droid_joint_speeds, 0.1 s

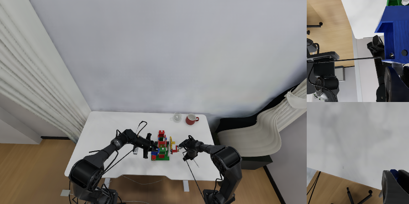R joints 25 109 -48 -20 43 12, 254 -238 138, -2 -27 -96, 52 -83 22, 10. L joints -23 91 -56 -57 53 -71, 242 31 311, -4 -74 -67, 99 -13 8, 11. Camera -63 62 1103, 66 -1 -75, 1 -100 2

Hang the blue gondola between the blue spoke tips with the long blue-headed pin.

[-0.03, 0.00, -0.04, 0.11, 0.03, 0.09, 1.00, 0.03, 0.21, -0.19, -0.21, 0.02, 0.01, 1.00]
